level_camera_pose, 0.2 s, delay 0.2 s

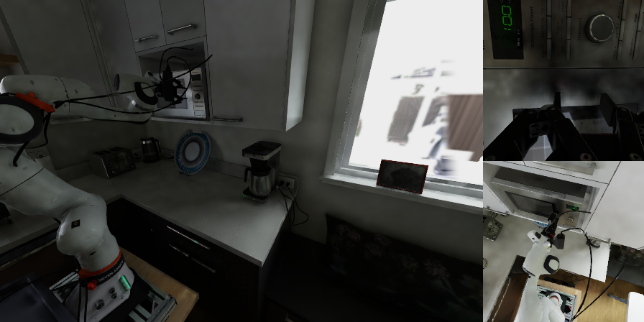R -327 -21 1040, 54 12 83, -7 99 -9, 50. Camera 648, -1 36 93, 100 2 0
R418495510554512583493599491050

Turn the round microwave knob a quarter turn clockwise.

R428498499551503586498600497050
